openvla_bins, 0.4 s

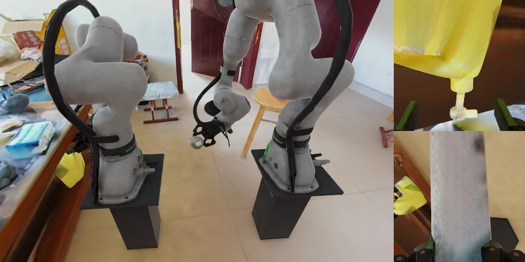R -10 60 1011, -73 57 37, 62 79 1, 48. L -696 92 994, -82 48 -32, 55 49 -67, 91. Camera 847, 0 -82 -57

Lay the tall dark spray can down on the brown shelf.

117 129 129 147 111 115 23 160 113 143 128 128 128 255
